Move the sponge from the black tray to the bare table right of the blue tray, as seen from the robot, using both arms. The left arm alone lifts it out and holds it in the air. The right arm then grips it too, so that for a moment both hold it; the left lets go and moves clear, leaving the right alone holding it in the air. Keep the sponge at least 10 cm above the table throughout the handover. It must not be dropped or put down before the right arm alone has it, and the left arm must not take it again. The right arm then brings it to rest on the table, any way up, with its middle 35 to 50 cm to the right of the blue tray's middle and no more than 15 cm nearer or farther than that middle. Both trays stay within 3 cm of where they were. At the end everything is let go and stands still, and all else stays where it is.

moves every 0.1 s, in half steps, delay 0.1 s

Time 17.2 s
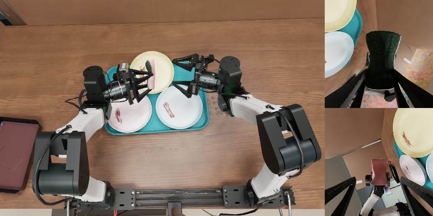C571 R503676340405511529500593465095 L489676333593511535497407538050

hold
hold
hold
R485504505503502500485
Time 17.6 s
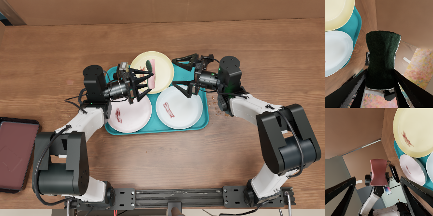C571 R503676340405511529500594465095 L489676332593511535497408538050

R469506507503500500485
R454508515503502500493
R447506522
R450504528503508500500
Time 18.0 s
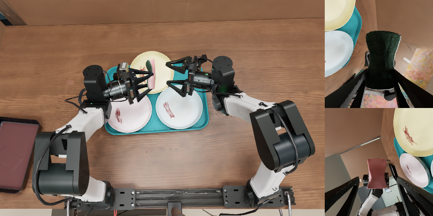C571 R496678340404511525502594465080 L489676332593511535497408538050

R459504528503510500500
R469502526503510500500
R483502522503510500500
R487500520503508500500
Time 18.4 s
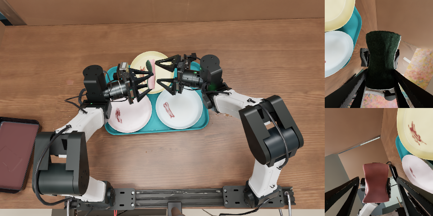C571 R489679342404511525502594465080 L489676332593511534497407538050

R488500519501508499500
R485500519501508499500
R485502516501508499500
R487506515500508500500
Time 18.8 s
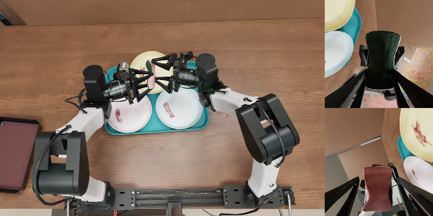C571 R486678343404511526501594466080 L489676332593511534497407538050

R488508516500508500500
R491506516500506500500
R495500514501506499500
R499496513503506500500
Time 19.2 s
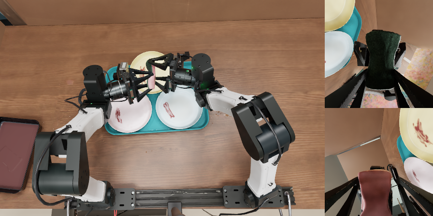C571 R483679344404511526501594465080 L489676332593511535497407538050

R502498510503506500500
R503500508501506499500
R503500508501506499500
R503500508501506499500
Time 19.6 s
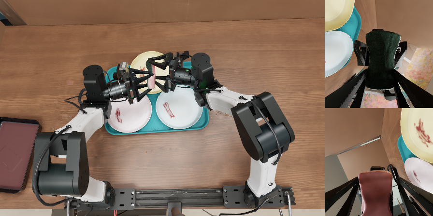C571 R483679344404511526501594466080 L489675332593511535497407537050

R503500508
R503500506
hold
hold
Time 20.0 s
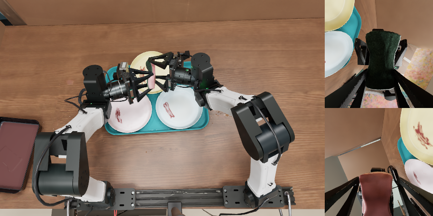C571 R484679345405511528501594465080 L489675332593511535497407537050

hold
hold
R500498500501500501462
R500498500501500501462
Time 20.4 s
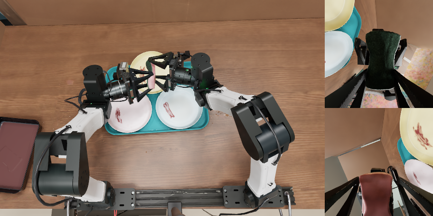C571 R484680346405511529501594466060 L489675332593511535497407538050

R500498500501500501482
R500500497500500500494
R500500497500500500494
R501500499500500500494
R501500499500500500504
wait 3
L501500501500500500531
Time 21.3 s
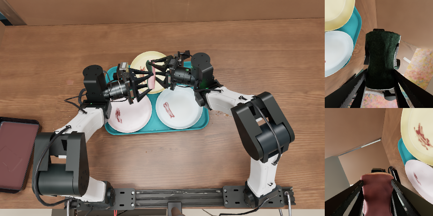C571 R484679346405511529501594466049 L489675332593512535497407538050

L501500501500500500531
L500502500500500500518
hold
hold
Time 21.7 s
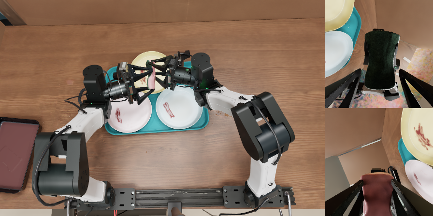C571 R484679346405511529501594466049 L489675332593511535497407537080

hold
L487500496499494499500
L473500491499490499500
L451500480496482499500
L431506472492474500500
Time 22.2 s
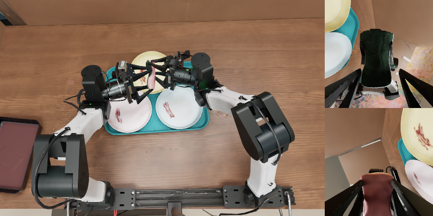C571 R484679346405511529501594466049 L486673332592510538496406534080

R514500499503504497500 L421508469490468499500
R528498501504508493500 L421510469490468499500
R555492504511516488500 L432516471489472498500
R571474508519522485500 L445518474487476496500
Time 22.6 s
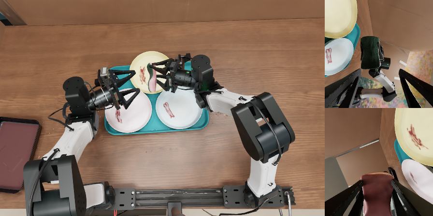C571 R486683343406516530504593464049 L473670328584510553492405530080

R587466517525526482500 L457520480487480496500
R590470520524528479500 L461522481486484495500
R589478518524526476500 L465524482486486495500
R589484515523526475500 L468524482486486495500
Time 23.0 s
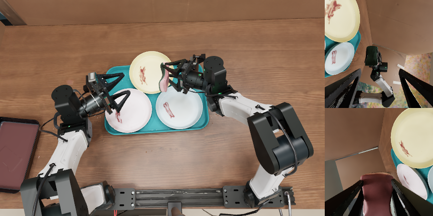C571 R499681344413523543510595471049 L466669326579510560489405530080

R589484515524524473500 L474524481488488495500
R591484515524524473500 L477522484488490495500
R591486515524524470500 L479524484487490494500
R591490512523524469500 L481522485488492495500
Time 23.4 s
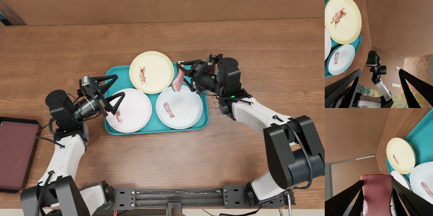C571 R512681345422530555521595477049 L463668325576510565487405529080

R591490512521522468500 L484524485487492494500
R591492512520522466500 L485526487487492494500
R591494512518522468500 L487526485487494494500
R591496512517520467500 L488526486487494494500
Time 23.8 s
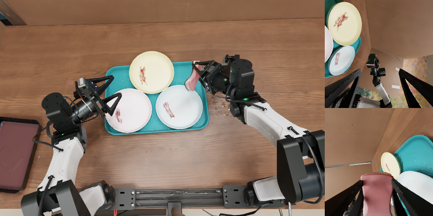C571 R526681346434538565533592481049 L460668324574509567486405528080

R593500511514520464500 L488526486487494494500
R593500511512520463500 L491526486488496495500
R591500510511518464500 L492526488487496494500
R592502508509516463500 L492526488488496495500
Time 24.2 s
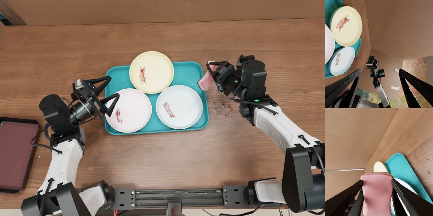C571 R537683347446545571546587480049 L459668324572510568486405529080

R592506508507516463500 L494526486488496495500
R591508507505516462500 L494526489488496495500
R590508508502514462500 L494526489488498495500
R590506508501514460500 L494528489488498495500
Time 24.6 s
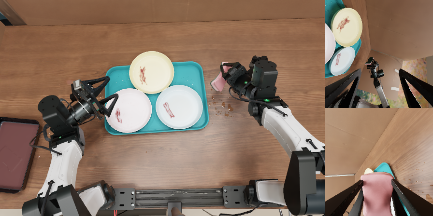C571 R552687347462555575560576475049 L458668323571510569485406529080

R590504511498512460500 L495524490491498495500
R590500517498510460500 L497524489491498495500
R590498522498508460500 L498524487491498495500
R589504524494506459500 L498524487491498495500
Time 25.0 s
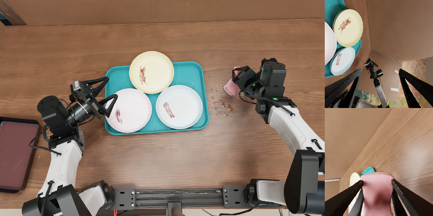C571 R565691346477565573572562468049 L457668323571510570484406529080

R582518520484502458500 L497522489491498495500
R577524519478498459500 L497516492493498496500
R572520519477494457500 L498514493493500496500
R569518519475490459500 L498514493493500496500
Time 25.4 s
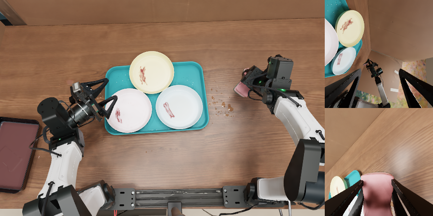C571 R575698346490578562582541461049 L457669322570511571484406530080

R566522519474488460500 L500514494494500497500
R565528521473486462500 L501510496
R562538518470484465500 L500506497
R562546515470484468500
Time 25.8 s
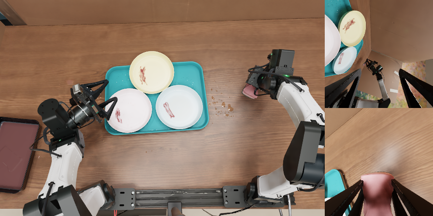C571 R582705346500589546591519463049 L456671322570512571483407532080

R556550516476486473500
R547548513483490480500
R539540511488492484500
R530522511494496489500
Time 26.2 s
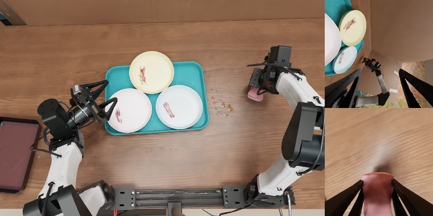C571 R587715346507594534595505468049 L456671321570512570482407533080

R523516516500498492500
R521514519
R519518515
R519524506
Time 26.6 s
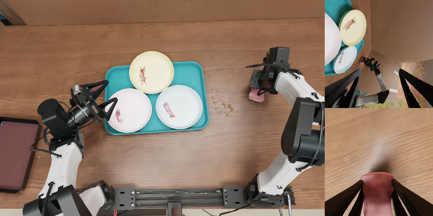C571 R589717348508593535596502471049 L456671321570512570482407533080

R517526502
R517528499496504499500
R515530495493504499500
R514530494493504499500
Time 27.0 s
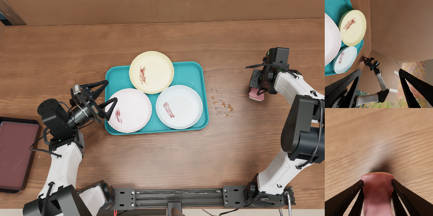C571 R589719348509593535596502471049 L456671321570512570483407533080

R514524496496504499500
R514518496
R514516494
R512516492496504499500
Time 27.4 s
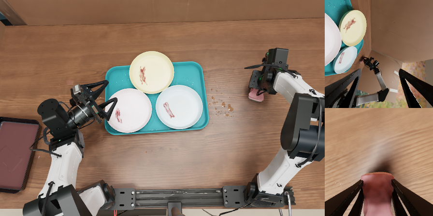C571 R589720349509593536596502471049 L456671321570512570483407533080

R512516492496504499500
R512516492496504499500
R510514492494504500500
R507510495
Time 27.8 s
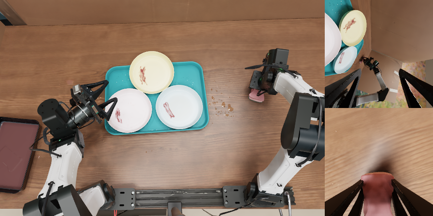C571 R591721348509594534595501470049 L456671321570512570483407533080

R501504499
hold
hold
hold
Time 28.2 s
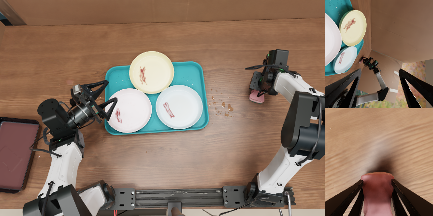C571 R591722348510594533595501470049 L456671321570512570483407533080

R500498503
R502496504503500500532
R502496504503500500532
R502496504503500500517
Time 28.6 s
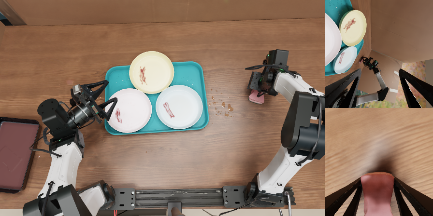C571 R591722347510594533595501470079 L456671321570512570483407533080

R500498503
R500498503
R500498503
R499484499
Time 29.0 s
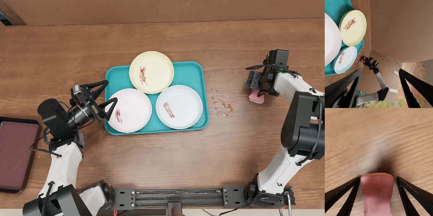C571 R591722348510594533595501470079 L456671321570512570483407533080

R497472494
R495444490
R495414493
R497386503510500498500
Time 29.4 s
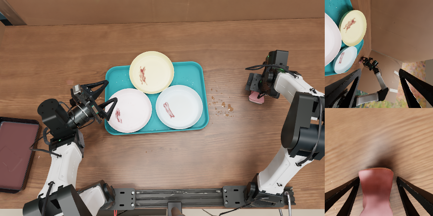C571 R590721343509596527595500470079 L456671321570512570483407533080

R499374513515500498500
R498378511515500498500
R496384504513500498500
R496414507510500498500
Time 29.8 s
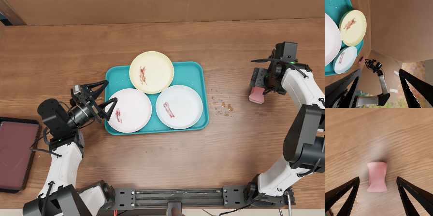C571 R590705342509595528595500470079 L456671321570512570483407533080

R498440511513500498500
R498464509510500498500
R496472504507500498500
R497472506507500498500
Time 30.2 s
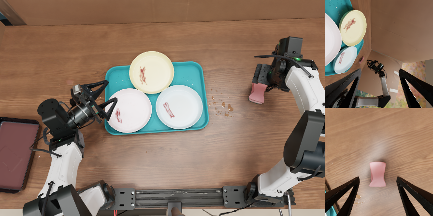C571 R590701343509595530595500470079 L456671321570512570483407533080

R497472506507500498500
R499474504506500500500
R499480504
R499488504
R500494503
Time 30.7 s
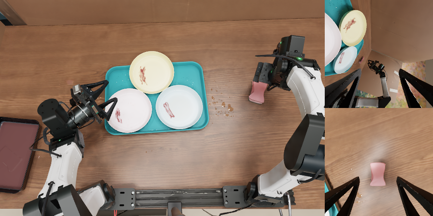C571 R590698343510594533595501469079 L456671321570512570483407533080

hold
hold
hold
hold
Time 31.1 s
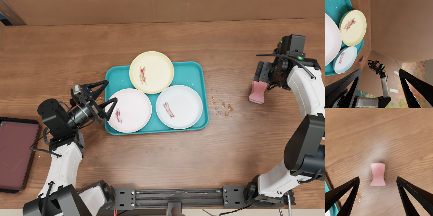C571 R590698344510594533595501469079 L456671321570512570483407533080

hold
hold
hold
hold
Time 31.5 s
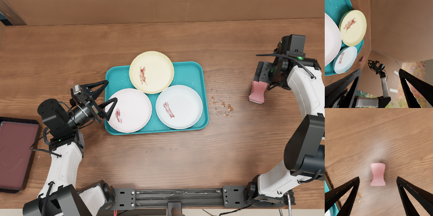C571 R590698344510594533595501469079 L456671321570512570483407533080

hold
hold
hold
hold
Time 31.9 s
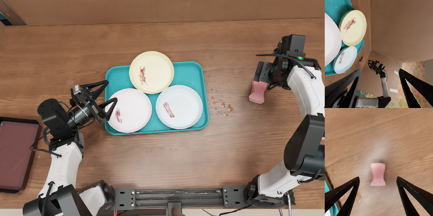C571 R590698344510594533595501469079 L456671321570512570483407533080

hold
hold
hold
hold
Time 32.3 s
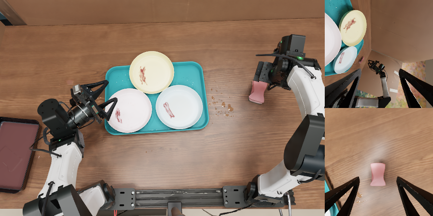C571 R590698344510594533595501469079 L456671321570512570483407533080

done
